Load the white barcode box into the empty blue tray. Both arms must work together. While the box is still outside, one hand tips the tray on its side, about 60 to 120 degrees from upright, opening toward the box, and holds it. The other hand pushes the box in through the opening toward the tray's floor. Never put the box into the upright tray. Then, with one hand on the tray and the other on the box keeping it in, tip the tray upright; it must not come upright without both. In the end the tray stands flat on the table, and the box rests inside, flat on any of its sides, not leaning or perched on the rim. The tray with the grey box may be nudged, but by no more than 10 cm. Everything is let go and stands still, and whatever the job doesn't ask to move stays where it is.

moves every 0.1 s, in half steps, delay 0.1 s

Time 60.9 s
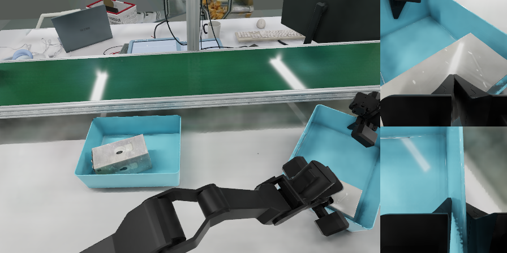C549 R627654375476591534559486579001 L589650321579549537534515407000

R499532497490500509499 L498518504498498504500
R499528497491500507499 L499518502
R497526497491500507499 L497520501
R497524497491500507499 L497518501
R495524496491500505499 L497518503
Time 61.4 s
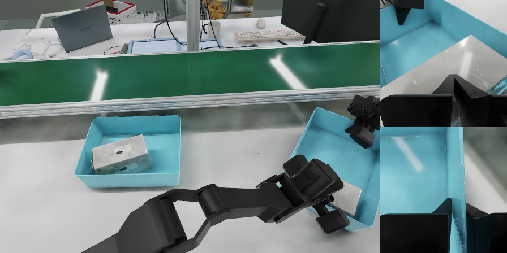C549 R628660376472592529560494580001 L590650322579549538535515407000

R495522496493498506499 L497518501
R493522495493498506499 L495520502
R494520493491500505499 L496518500
R496518494493500506499 L496520498
R496516494494500504499 L496520500
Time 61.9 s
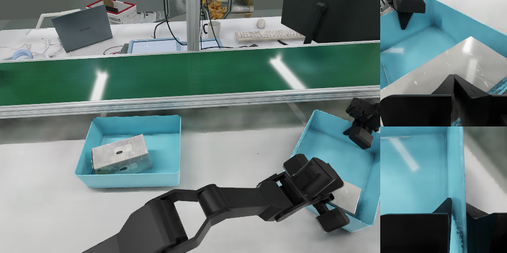C549 R628663376469592525560498580001 L591651323579549538535515407000

R496516494494500504499 L496516500
R493516495494500504499 L496520498
R493516495494500504499 L496520500
R493516495494500504499 L496516500
R494516493494500504499 L496520498
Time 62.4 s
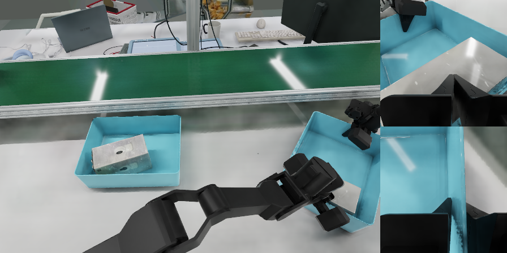C549 R628665376468592523560501580001 L591651324579549538535515407000

R493514495494500504499 L496518500
R496516494494500504499 L496520500
R494516493494498504499 L496520498
R493516495494498504499 L496518500
R496512494494500504499 L494520499
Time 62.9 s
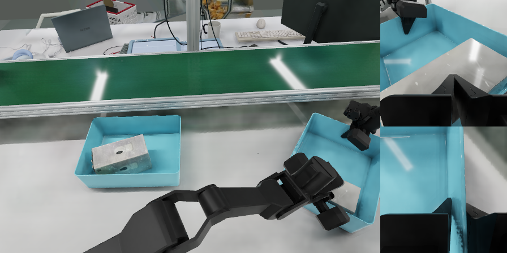C549 R628668376466592520560504580001 L591651324579549538535515408000

R494510493 L494518498
R494506493 L494518498
R494508493 L493520497
R494508493 L494516498
R494508493 L496514498
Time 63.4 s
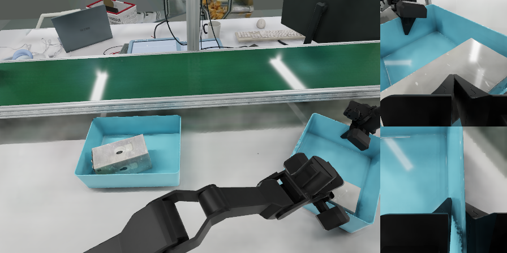C549 R628668376466592519560506580001 L591651324579549538535515407000

R496506494 L496514498
R496506494 L496512498
R496506494 L496512498
R496506494 L494514498
R496506494 L496512498
R494508493 L494516498
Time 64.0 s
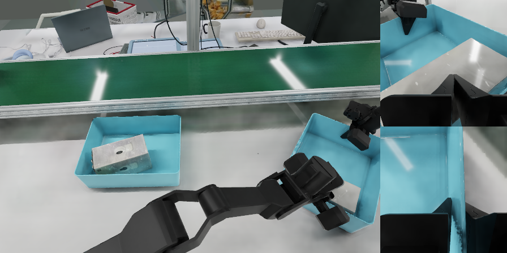C549 R628668376465592519560506580001 L591651324579549538535515407000

R496506494 L496510498
R496508494 L496510498
R496506494 L496512498
R496504494 L497512497
R496508494 L496512498
R496508494 L496514498
R496506494499500502537 L496512498
R496504494499500502537 L496506498
R499494491497500501529 L496494498499498502517
R506482492497500501508 L492486499499498502517
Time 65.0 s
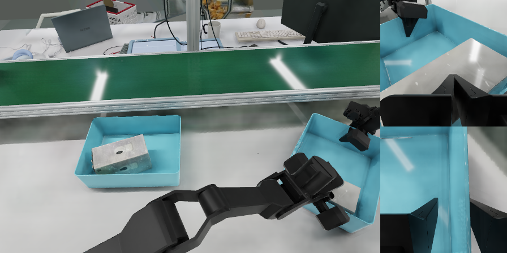C549 R627668376465592519560507580035 L591651324579549538535515407001

R511468489499500502522 L489470500499496502540
R519458491499502502524 L488458497500496500532
R520454489501502503536 L481448498502494501540
R520454489500504504521 L478442501503492499535
R510458481500504504512 L472448503503490499523
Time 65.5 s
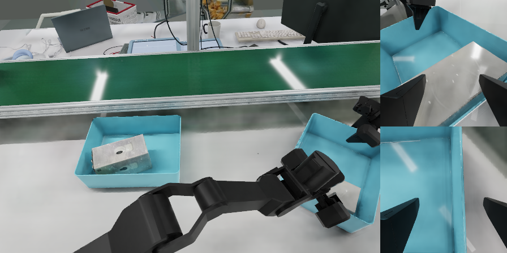C549 R631659373463591518560509579081 L587644324576551541538516409072

R504460471500504504500 L471452503500490500500
R499472476 L476464501500492500500
R502480486499502502500 L484472502
R501492494 L491488501
L498492499
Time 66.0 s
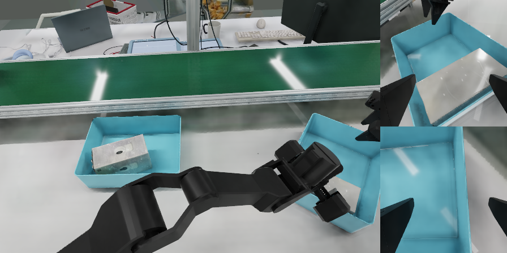C549 R632651369461590519562510578086 L581636325572551546544517412086

L502496501
L503494499
L503494499
L503496499
hold
hold
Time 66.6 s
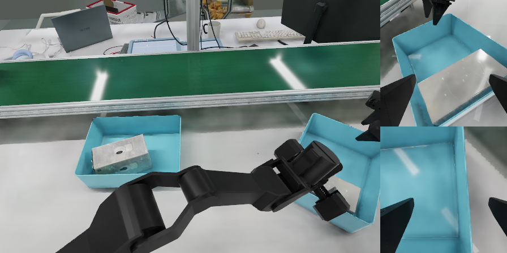C549 R632651369461590519562511578086 L581635325573551546544517412086

hold
hold
hold
hold
hold
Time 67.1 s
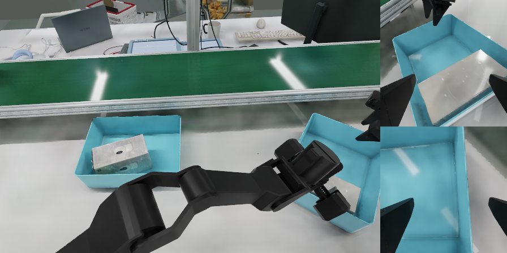C549 R632651369461590519562511578086 L581635325573551546544517412086

hold
hold
hold
hold
hold
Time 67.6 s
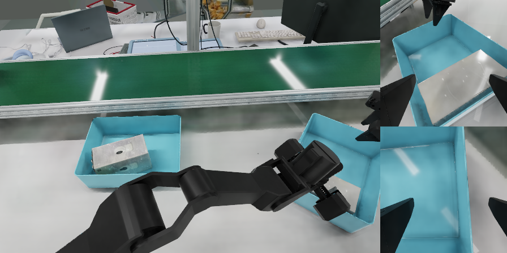C549 R632651369461590519562511578086 L581635325573551546544517412086

hold
hold
hold
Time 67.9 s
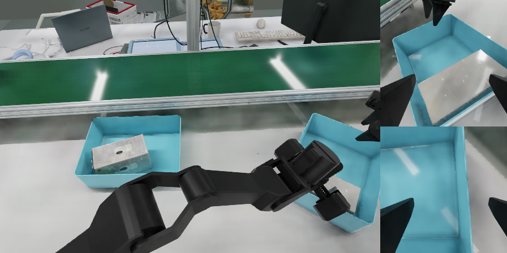C549 R632651369461590519562511578086 L581635325573551546544517412086

hold
hold
hold
hold
hold
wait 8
done
